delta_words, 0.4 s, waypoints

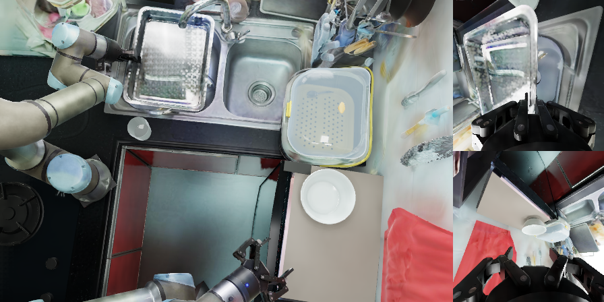R 130 1063 -69, 69 54 48, -57 1 82, 87. L -323 1398 580, 49 86 12, -87 48 11, 13. Camera 1660, 0 98 18, 100 0 0

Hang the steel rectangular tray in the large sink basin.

R open 1 L left 4 down 55 away 15 tipaway 1 close 13
